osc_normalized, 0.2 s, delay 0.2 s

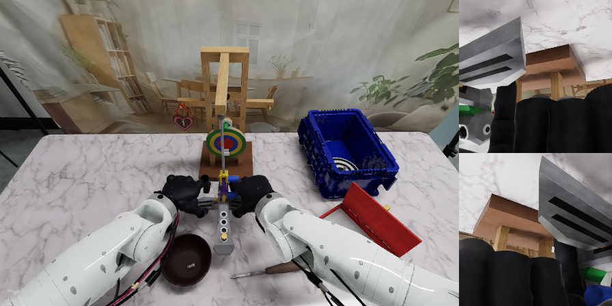R 474 -42 80, 6 51 -86, -100 1 -6, 46, tips -26 -125 202, -13 -181 197, -30 -138 94, -13 -137 83, 2 -129 80. L 472 63 84, 2 -52 -86, 100 0 3, 47, tips -45 137 191, -32 187 187, -29 139 86, -18 136 76, 1 131 70. Camera 84 -15 708, 68 0 -73, 0 -100 0

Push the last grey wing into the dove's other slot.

[0.000, 0.000, 0.000, 0.000, 0.000, 0.000, 1.00, 0.000, 0.000, 0.000, 0.000, 0.000, 0.000, 0.000, 0.000, 0.000, 0.000, 0.000, 0.000, 0.000, 0.000, 0.000, 0.005, -0.020, 0.000, 0.000, 0.000, 0.000, 1.00, 0.000, 0.000, 0.000, 0.000, 0.000, 0.000, 0.000, 0.000, 0.000, 0.000, 0.000, 0.000, 0.000, 0.000, 0.000]
